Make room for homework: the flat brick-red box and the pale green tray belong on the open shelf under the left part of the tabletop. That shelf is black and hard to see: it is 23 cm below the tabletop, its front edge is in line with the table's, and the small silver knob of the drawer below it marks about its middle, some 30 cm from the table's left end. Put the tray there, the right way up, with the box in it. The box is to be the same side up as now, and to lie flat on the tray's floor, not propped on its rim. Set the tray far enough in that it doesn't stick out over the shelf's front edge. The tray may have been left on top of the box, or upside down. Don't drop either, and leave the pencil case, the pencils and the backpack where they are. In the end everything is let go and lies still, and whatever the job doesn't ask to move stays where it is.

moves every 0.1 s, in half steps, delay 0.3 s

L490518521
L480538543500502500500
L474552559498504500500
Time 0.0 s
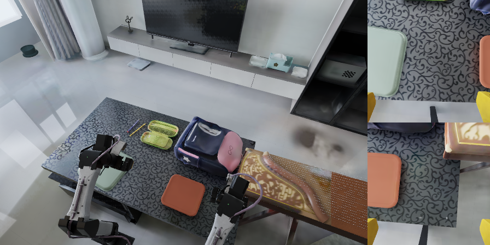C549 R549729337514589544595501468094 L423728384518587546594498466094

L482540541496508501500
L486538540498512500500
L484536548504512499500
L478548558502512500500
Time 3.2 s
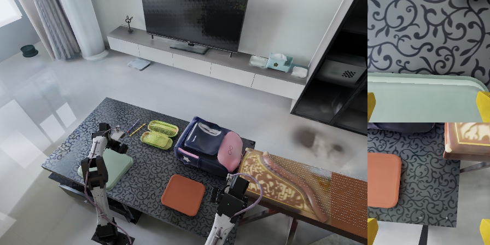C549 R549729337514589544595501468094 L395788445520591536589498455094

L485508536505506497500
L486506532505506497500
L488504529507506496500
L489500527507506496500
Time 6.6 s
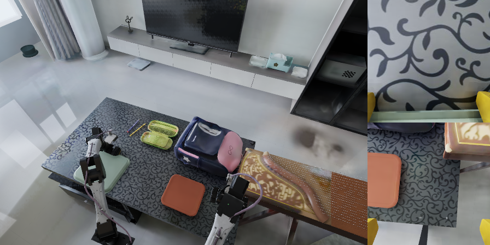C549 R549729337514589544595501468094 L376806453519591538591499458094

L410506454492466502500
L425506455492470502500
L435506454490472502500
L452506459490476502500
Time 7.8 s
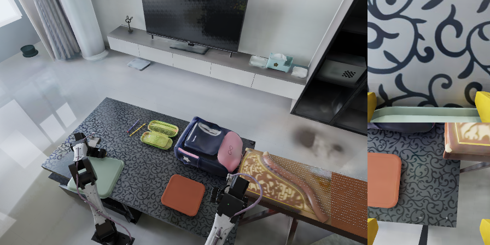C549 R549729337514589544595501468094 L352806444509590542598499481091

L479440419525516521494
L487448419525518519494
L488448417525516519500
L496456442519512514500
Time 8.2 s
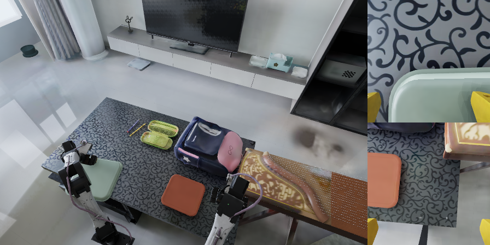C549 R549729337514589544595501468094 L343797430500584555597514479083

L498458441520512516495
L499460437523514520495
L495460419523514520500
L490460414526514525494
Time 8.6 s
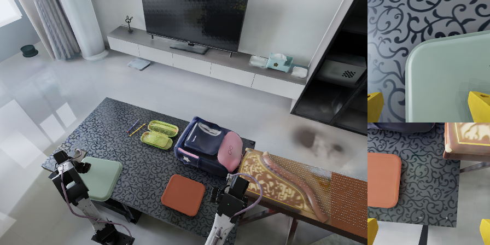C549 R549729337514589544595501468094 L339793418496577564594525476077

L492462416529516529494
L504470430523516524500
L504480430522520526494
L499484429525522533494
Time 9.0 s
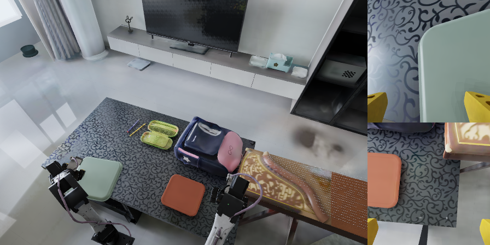C549 R549729337514589544595501468094 L334789406490567573589539477070

L505484446518520525500
L510490443517520523495
L510490441522524528495
L512494440519520524500
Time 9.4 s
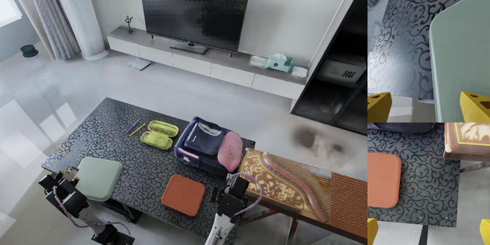C549 R549729337514589544595501468094 L330789394486556581581554477063

L515500436521522524494
L523504434524526528494
L525510444519522521500
L535520445521524520500
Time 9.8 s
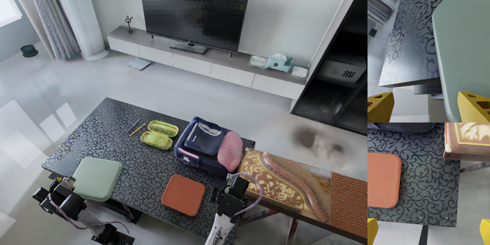C549 R549729337514589544595501468094 L327788385484546588571567478058

L538516449524526526500
L545520450527528529500
L549520463525528533500
L558524484524530536500
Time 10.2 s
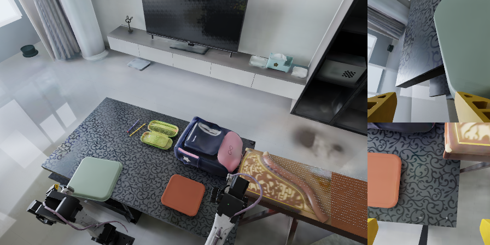C549 R549729337514589544595501468094 L326788375486533593557580481053

L560532495520530535500
L559544500514526530500
L555548499512520526500
L546542496510514520500
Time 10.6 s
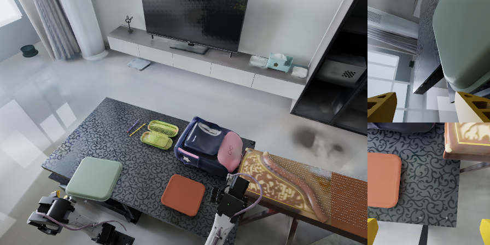C549 R549729337514589544595501468094 L328791369491518598534593486053

L542538495506510511500
L538532496503508503500
L532526495503504503500
L528520496503504505500
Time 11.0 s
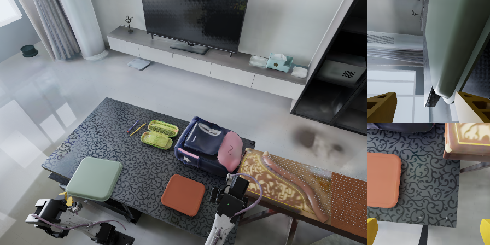C549 R549729337514589544595501468094 L333798369498510600512599491053

L528522496502502500500
L528520496500502498500
L526520497500502498500
L523516495500500500500
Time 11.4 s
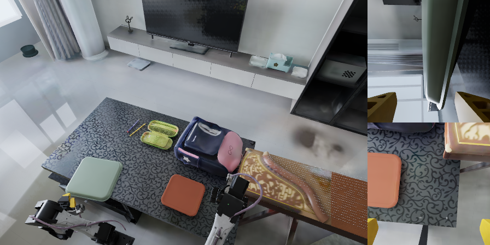C549 R549729337514589544595501468094 L336802369500507600503600493053

L520512496
L518508496501500494500
L516504497500500492500
L516504497499500488500
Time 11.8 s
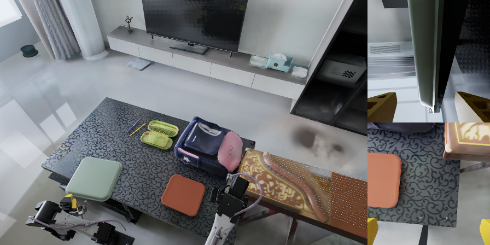C549 R549729337514589544595501468094 L337804369501507600499600493053

L514502497498500488500
L512502498498498488500
L508496498
L502492500
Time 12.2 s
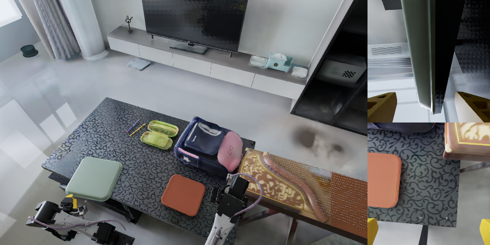C549 R549729337514589544595501468094 L338805369502506600498600494053

L498492500
L496492501
L494492501
L496494501
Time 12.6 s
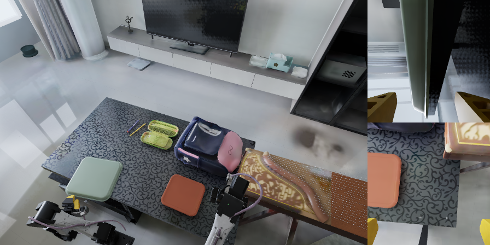C549 R549729337514589544595501468094 L340806369502507600503600493053

L496498501
hold
hold
hold
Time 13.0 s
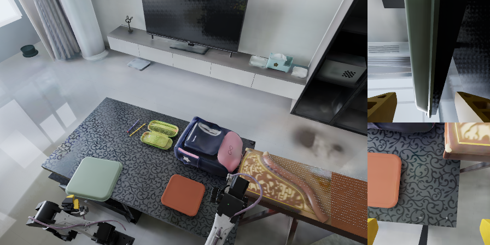C549 R549729337514589544595501468094 L340805369502507600502600493053

hold
L525500513500506500494
L552500526498512500494
L570502532498516498494
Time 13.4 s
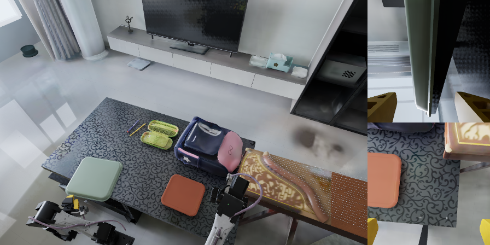C549 R549729337514589544595501468094 L339805369501507600502600493053

L575500537497520503500
L559502528497516505500
L545500521499512506500
L527504513499508506500
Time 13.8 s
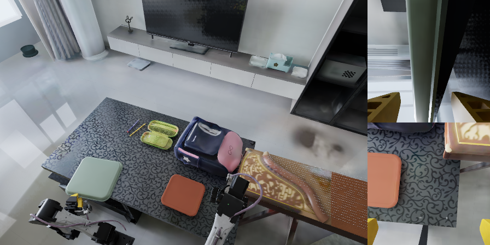C549 R549729337514589544595501468094 L346805371505508600504600492046

L518506508498506502500
L513506505498504502460
L511502506501504504460
L511502506500504502476
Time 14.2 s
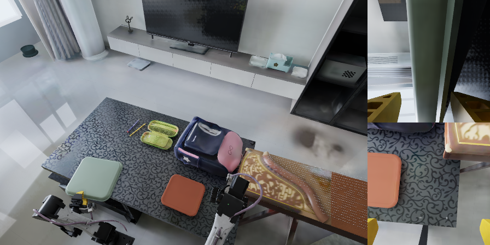C549 R549729337514589544595501468094 L352804374510509599502600491045

L513508505499504496477
L513508505499504496477
L511508504
L509508502
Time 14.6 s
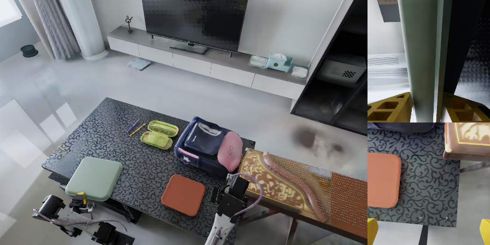C549 R549729337514589544595501468094 L352804374510509599499600491024

L506466507498498498490
L504424511496494499490
L499386523497492503490
L490370529499492506490
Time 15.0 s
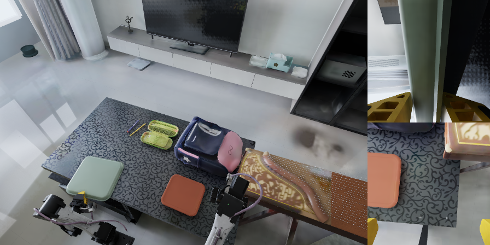C549 R549729337514589544595501468094 L353803375512509599499600491023

L491370535501490504479
L498364537505490503479
L501364545507490503478
L500368547509490502490
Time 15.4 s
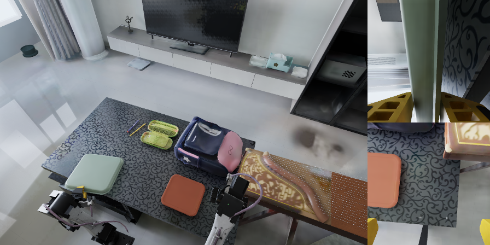C549 R549729337514589544595501468094 L355789379510513599503599487022

L496368556513490501490
L487358566515488505490
L483352573520488506490
L483348573522486508490
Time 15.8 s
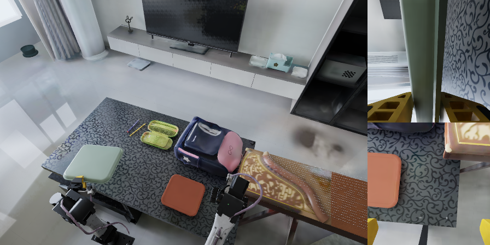C549 R549729337514589544595501468094 L359772386508513599504599487022

L480380549518488506490
L478412523516490507490
L477434507514492507490
L482440504512494510490
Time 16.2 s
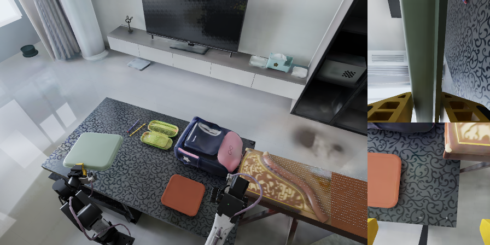C549 R549729337514589544595501468094 L360757397506509599505599491022

L484440503513496512490
L486440503513496512490
L488446502513498512490
L492460500508498509490
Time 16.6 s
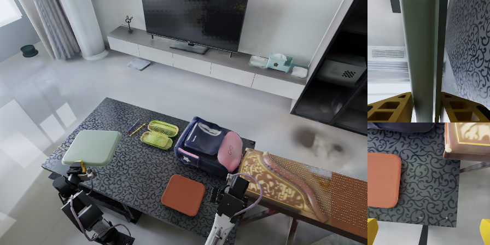C549 R549729337514589544595501468094 L359755399503508600507599491022

L494480499
L498494498
hold
hold
